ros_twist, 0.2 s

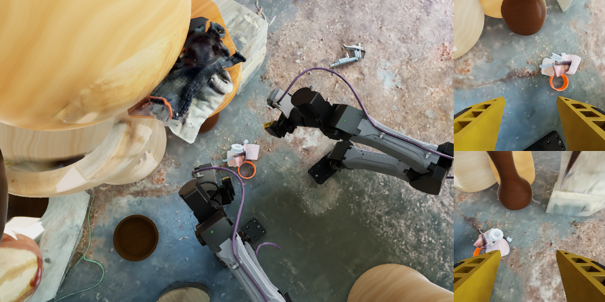R 264 -125 170, 60 29 -75, 36 -93 -7, 75. L 218 166 152, 39 -33 -86, -44 -89 14, 72. Camera 174 145 994, 11 -9 -99, -64 -77 0

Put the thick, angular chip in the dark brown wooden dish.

right_twist: {linear: {x: -0.029, y: -0.065, z: 0.011}, angular: {x: -0.07, y: -0.17, z: 0.14}}
right_gripper: {position: 0.076}
left_twist: {linear: {x: -0.030, y: -0.129, z: -0.110}, angular: {x: -0.36, y: -0.28, z: -0.56}}
left_gripper: {position: 0.073}
